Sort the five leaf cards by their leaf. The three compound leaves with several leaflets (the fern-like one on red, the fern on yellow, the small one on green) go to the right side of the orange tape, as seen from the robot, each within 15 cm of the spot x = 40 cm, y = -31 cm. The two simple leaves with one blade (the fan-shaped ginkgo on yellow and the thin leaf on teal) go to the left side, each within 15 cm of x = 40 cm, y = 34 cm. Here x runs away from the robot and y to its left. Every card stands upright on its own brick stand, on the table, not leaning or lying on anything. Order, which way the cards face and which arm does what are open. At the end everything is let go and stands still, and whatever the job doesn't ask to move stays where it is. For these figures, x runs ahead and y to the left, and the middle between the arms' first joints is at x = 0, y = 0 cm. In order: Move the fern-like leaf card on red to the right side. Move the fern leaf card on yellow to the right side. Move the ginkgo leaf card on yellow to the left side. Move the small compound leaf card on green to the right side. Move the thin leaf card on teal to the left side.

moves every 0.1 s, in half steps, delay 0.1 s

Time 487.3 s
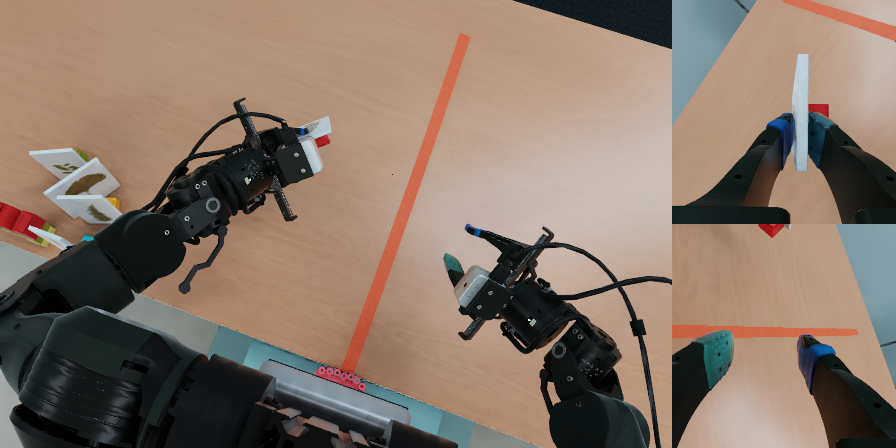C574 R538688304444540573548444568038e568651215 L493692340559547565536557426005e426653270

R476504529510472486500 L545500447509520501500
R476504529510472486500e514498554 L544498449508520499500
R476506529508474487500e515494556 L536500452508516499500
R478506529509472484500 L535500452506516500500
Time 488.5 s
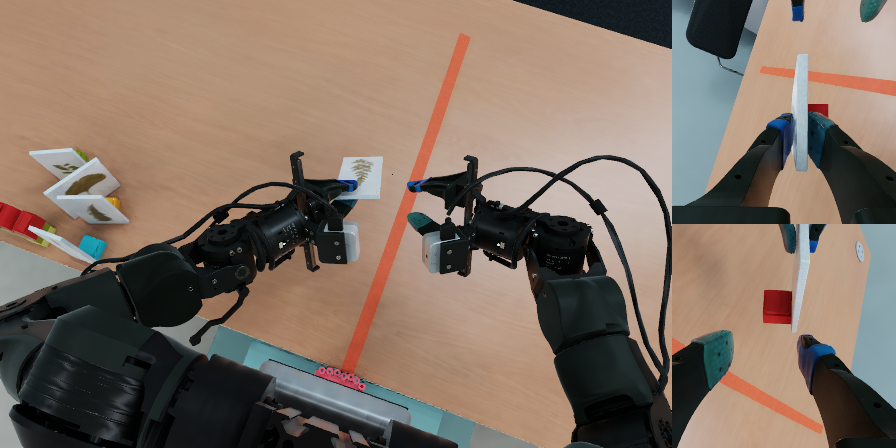C574 R524692318424547544493427567038e569651244 L508690321574539556510575434005e426654267

R479512513 L516502471497506497500
R482512515 L514502472497504497500
R483512512 L512502479
R485512511 L509504482
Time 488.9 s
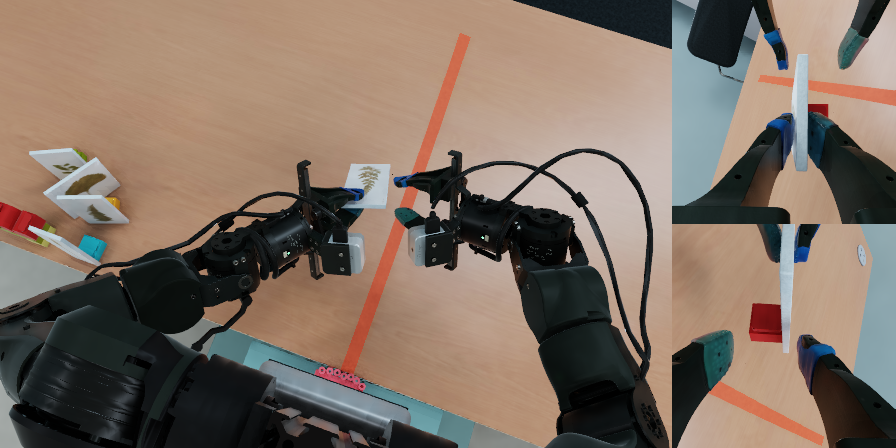C574 R520694320423547543493427568038e566652247 L510690318575538554509576435005e426654267

R490508508 L506504485
R492506507 L506504487
R492506509 L506504487
R492506507 L506502487
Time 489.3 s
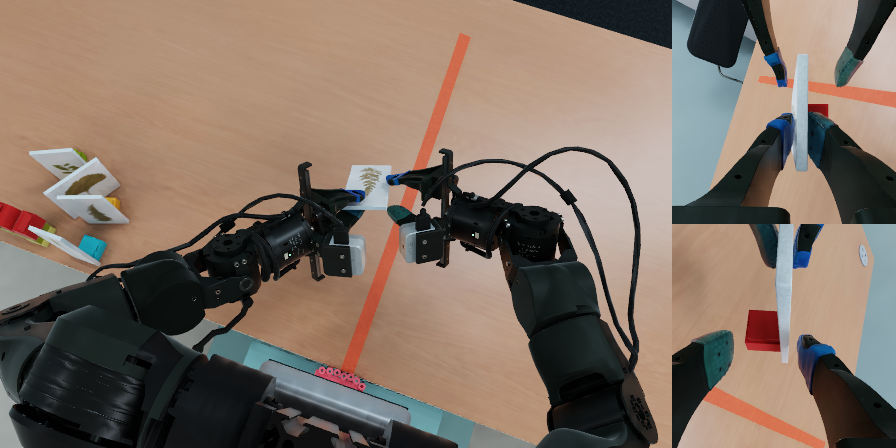C574 R518696321423548543493427568038e564653249 L511690318575538554509576435005e426654266

R492506507 L503502490
R492506507 L503500495
R494504506 L501502497
R499502504
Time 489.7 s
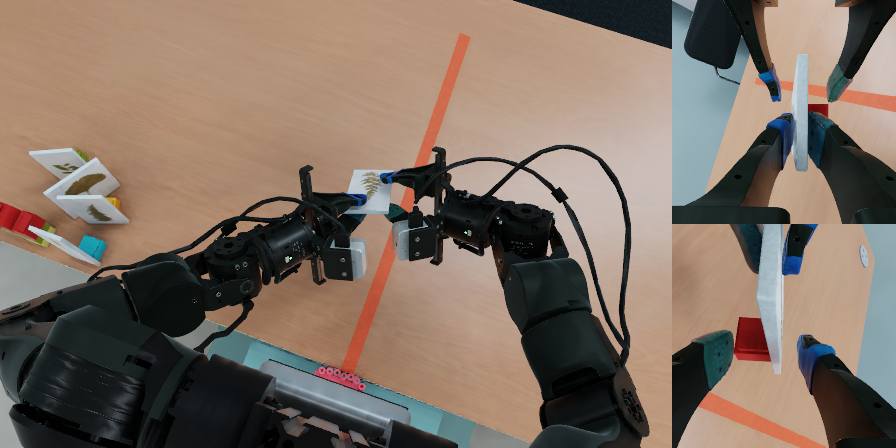C574 R516697322423547543493427568038e563654250 L511690316576538553509575434005e426654266

hold
hold
hold
R499500503501498497462
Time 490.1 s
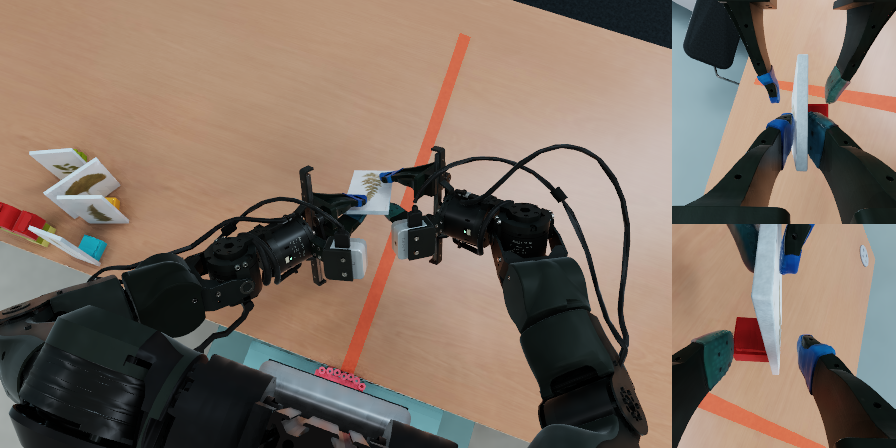C574 R516697322424548544493427568038e563654251 L511690316576538553509575434005e426654266

R497502503501498497462
R496500501502500499477
hold
R499504498
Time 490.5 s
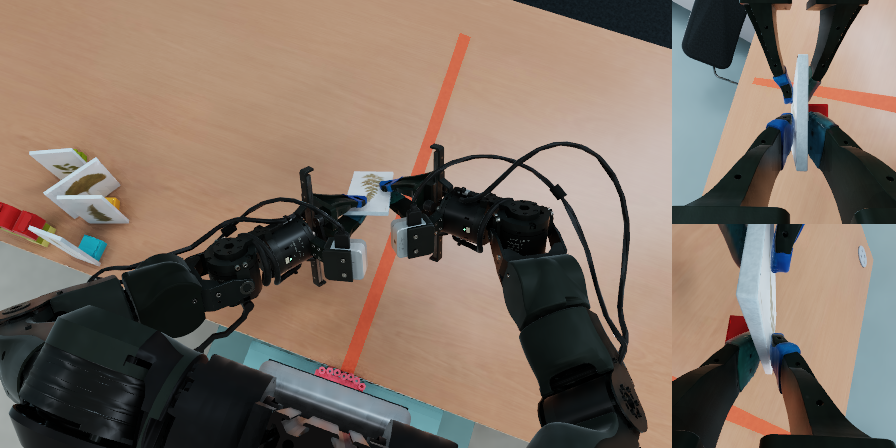C574 R516697323424548544492426567005e562654251 L511691316576539553509574433005e426654266

R499506498
R499504498
hold
R499504498
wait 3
L502496499500500500540
L499496498500500500540
R505492496 L492496494500500500540
R513488494 L483498493499500503526
